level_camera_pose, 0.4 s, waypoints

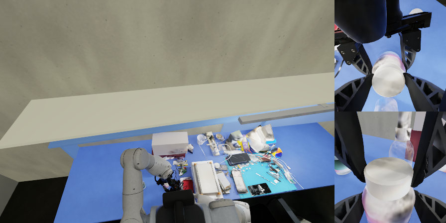R -56 1242 377, -70 34 62, 66 -1 75, 60. L -53 1189 374, 0 100 -1, -79 0 -61, 46. Camera 1288, -3 73 69, 100 4 0
R486810344430534562566499575060 L487797343500600499421500439046

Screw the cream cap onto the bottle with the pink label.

R486811344429534562566500575045 L486798343500600499404500474028
